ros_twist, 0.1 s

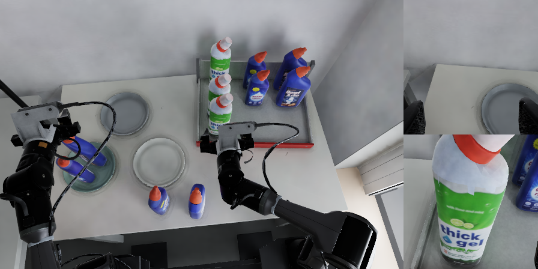R 341 -77 213, 84 -1 -54, 1 -100 4, 93. L 355 353 346, 87 14 -47, 16 -99 0, 65. Camera 18 12 974, 39 -3 -92, -8 -100 0

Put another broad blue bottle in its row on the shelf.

right_twist: {linear: {x: -0.123, y: 0.013, z: 0.022}, angular: {x: -0.09, y: 0.33, z: 0.60}}
right_gripper: {position: 0.093}
left_twist: {linear: {x: 0.000, y: 0.000, z: 0.000}, angular: {x: 0.00, y: 0.00, z: 0.00}}
left_gripper: {position: 0.066}
